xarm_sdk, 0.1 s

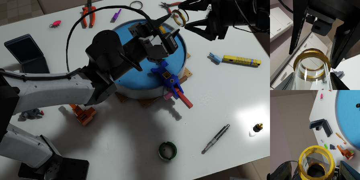R 358 -39 290, 24 89 -38, -20 -34 -92, 58. L 337 1 278, 71 -70 10, -45 -55 -70, 40. Camera -88 -1 737, 46 12 -88, 13 -99 -7
right.set_servo_cartesian([358.4, -39.0, 290.4, -112.4, 5.4, -17.5])
right.set_gripper_position(504)
left.set_servo_cartesian([337.2, 0.8, 278.0, -81.7, -44.7, -140.7])
left.set_gripper_position(343)

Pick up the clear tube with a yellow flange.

right.set_servo_cartesian([358.7, -38.9, 289.5, -112.7, 5.2, -17.4])
right.set_gripper_position(231)
left.set_servo_cartesian([337.2, 0.9, 278.3, -81.7, -44.8, -140.6])
left.set_gripper_position(231)
